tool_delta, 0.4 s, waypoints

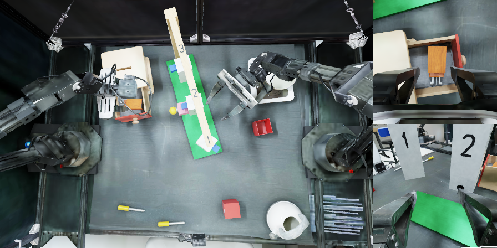R 58 711 126, -72 10 -68, -68 2 73, 63. L -242 719 166, 32 95 0, 2 0 -100, 48. Camera 851, -5 99 11, 100 5 0

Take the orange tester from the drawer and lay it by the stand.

R500578454470501504501 L500500537499502502501
